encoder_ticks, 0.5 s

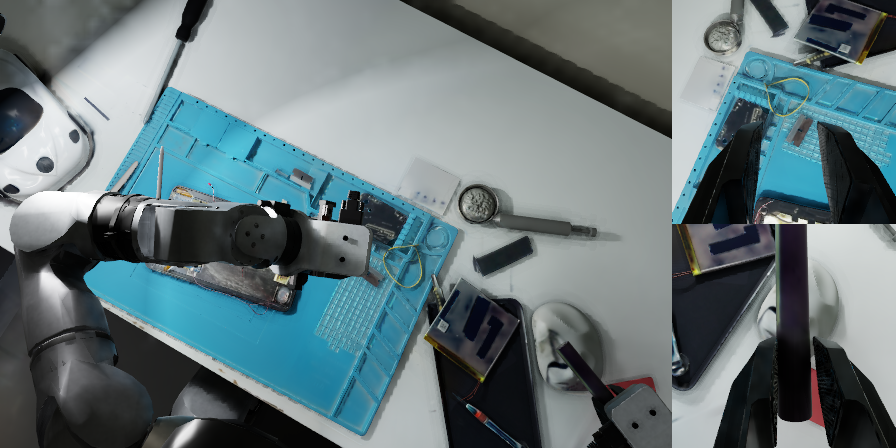R joints -60 -99 89 15 56 -20 50, 255 -283 113, 36 48 -80, 90 -41 16, 18. L joints -58 60 -36 -35 -68 68 -8, 259 31 141, 33 -58 -74, -93 -36 -13, 29. Camera 153 0 861, 17 9 -98, 49 -87 0
1363,925,3061,2220,2689,1817,2612,18,1386,2733,1637,1645,1272,2823,1962,29

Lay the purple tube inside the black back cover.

1363,925,3061,2220,2689,1817,2612,0,1342,2746,1521,1636,1472,2711,1798,30
